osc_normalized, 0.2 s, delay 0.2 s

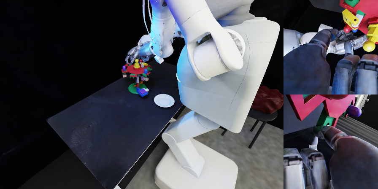R 616 -20 169, -26 69 -68, -90 8 43, 0, tips -39 -91 193, -39 -95 193, -26 -75 100, -5 -78 93, 13 -85 83. L 446 -28 270, 32 -50 -80, 84 54 0, 21, tips -42 80 195, -41 109 195, -25 77 99, -4 79 94, 15 84 84. Camera -80 660 622, 51 -60 -62, -77 -64 0

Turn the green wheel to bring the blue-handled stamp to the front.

[-0.030, -0.068, 0.000, 0.001, -0.001, -0.177, 1.00, 0.000, 0.000, 0.000, 0.000, 0.000, 0.000, 0.000, 0.000, 0.000, 0.000, 0.000, 0.000, 0.000, 0.000, 0.000, 0.000, 0.000, 0.000, 0.000, 0.000, 0.000, 0.50, 0.000, 0.000, 0.000, 0.000, 0.000, 0.000, 0.000, 0.000, 0.000, 0.000, 0.000, 0.000, 0.000, 0.000, 0.000]
